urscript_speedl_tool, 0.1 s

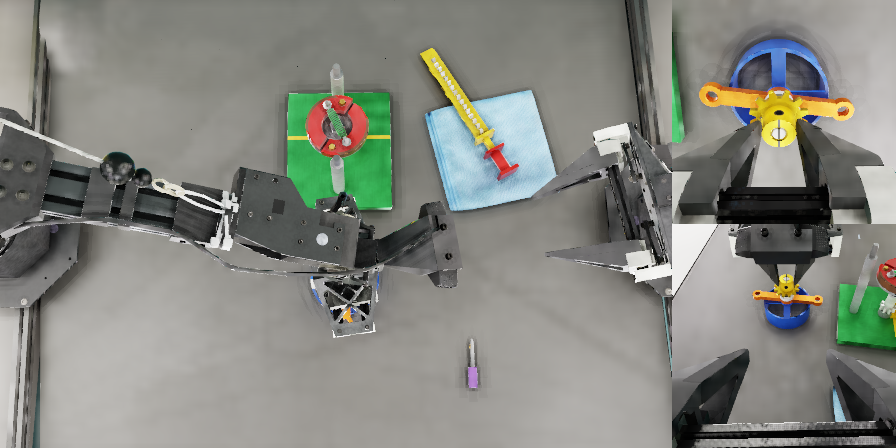R 208 603 120, -90 40 -17, -18 1 98, 54. L -7 722 80, 2 100 -1, 14 -1 -99, 23. Camera 805, -3 98 20, 100 3 0

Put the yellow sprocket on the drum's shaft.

speedl(in_tool([0.000, 0.000, 0.000, 0.00, 0.00, 0.00]), a=5) # right
rq_move(31) # right
speedl(in_tool([0.000, 0.000, 0.013, 0.00, 0.00, 0.00]), a=5) # left
rq_move(255) # left
